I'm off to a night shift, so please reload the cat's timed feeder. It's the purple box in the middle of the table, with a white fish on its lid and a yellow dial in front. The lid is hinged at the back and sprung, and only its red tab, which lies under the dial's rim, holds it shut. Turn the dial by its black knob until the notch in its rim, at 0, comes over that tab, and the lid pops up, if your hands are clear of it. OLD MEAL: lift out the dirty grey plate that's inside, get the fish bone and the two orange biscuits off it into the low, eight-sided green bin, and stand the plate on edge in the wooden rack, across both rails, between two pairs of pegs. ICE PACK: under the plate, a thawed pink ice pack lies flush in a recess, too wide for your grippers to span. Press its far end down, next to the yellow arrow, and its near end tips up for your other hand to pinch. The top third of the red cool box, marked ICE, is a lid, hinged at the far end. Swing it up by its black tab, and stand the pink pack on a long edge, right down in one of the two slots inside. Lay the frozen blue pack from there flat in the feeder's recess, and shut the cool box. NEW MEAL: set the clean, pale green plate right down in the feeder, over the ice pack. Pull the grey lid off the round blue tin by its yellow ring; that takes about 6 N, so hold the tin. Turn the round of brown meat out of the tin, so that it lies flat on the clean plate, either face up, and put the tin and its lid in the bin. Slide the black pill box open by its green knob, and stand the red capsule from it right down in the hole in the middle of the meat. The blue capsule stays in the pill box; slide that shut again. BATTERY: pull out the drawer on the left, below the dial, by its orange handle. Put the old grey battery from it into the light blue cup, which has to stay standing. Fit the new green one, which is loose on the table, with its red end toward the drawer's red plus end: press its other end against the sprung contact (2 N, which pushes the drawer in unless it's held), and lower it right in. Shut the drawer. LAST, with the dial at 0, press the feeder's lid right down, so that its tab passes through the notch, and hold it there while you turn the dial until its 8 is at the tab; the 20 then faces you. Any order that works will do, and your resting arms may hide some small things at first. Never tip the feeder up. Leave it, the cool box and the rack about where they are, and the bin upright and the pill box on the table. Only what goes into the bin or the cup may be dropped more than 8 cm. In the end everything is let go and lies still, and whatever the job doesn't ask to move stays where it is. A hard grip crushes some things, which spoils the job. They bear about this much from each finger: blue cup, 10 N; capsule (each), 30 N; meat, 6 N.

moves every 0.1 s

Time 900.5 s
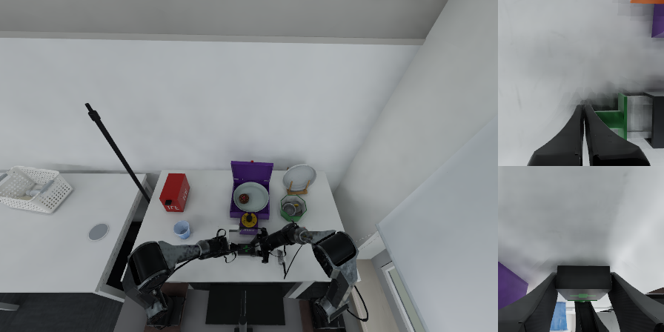C549 R508730327435576500499499400046 L477733329497596526600503500000

L528496500500500498500
L522496500
L516497499
L510497498
L509496498
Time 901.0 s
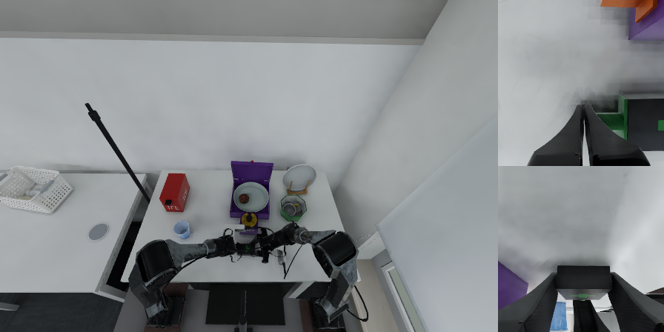C549 R508730327435576500499499400046 L482734329497597526600503500000

L504489498
L498482498
L494475498
L489470499
L490477500
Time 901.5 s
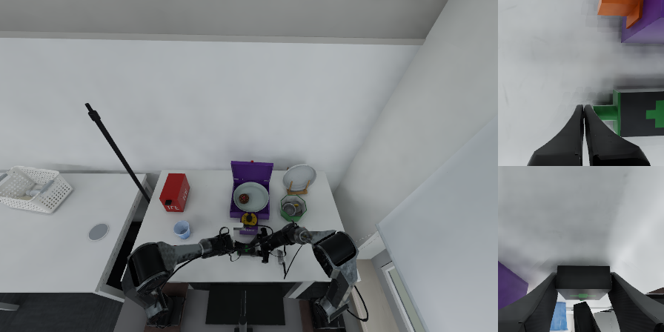C549 R508730327435576500498499400046 L482729329500597526600500500000

L492486499
L495492499
L496493499
L496493500
L497493500
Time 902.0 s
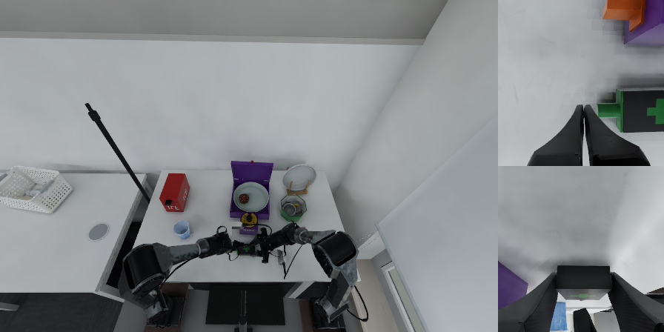C549 R508730327435576500499499400046 L480727329500597526600500500000

L497495500
L498497499
hold
hold
hold
